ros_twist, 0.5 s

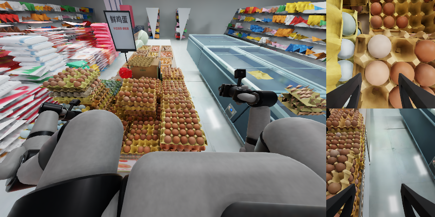R 546 -319 421, 91 -7 -41, -8 -100 0, 59. L 457 625 222, 47 -2 -88, -3 -100 0, 48. Base. Camera 62 62 738, 70 0 -72, 1 -100 1

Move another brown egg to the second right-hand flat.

right_twist: {linear: {x: 0.000, y: 0.000, z: 0.000}, angular: {x: 0.00, y: 0.00, z: 0.00}}
right_gripper: {position: 0.060}
left_twist: {linear: {x: -0.003, y: 0.008, z: -0.034}, angular: {x: -0.01, y: 0.00, z: 0.00}}
left_gripper: {position: 0.047}
cmd_vel: {linear: {x: 0.000, y: 0.000}, angular: {z: 0.000}}
